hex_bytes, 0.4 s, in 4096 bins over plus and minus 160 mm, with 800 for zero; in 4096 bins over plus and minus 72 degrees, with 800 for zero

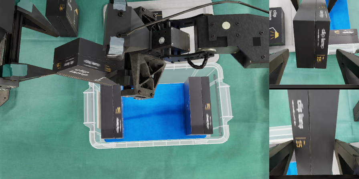R -50 513 152, -72 70 3, 5 1 100, 52. L -148 466 154, 70 71 -2, -1 -2 -100, 64. Camera 790, -1 98 18, 100 1 0

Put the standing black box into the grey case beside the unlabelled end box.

7BC7346F885E6C1573D576604A986E92E68E4D1006
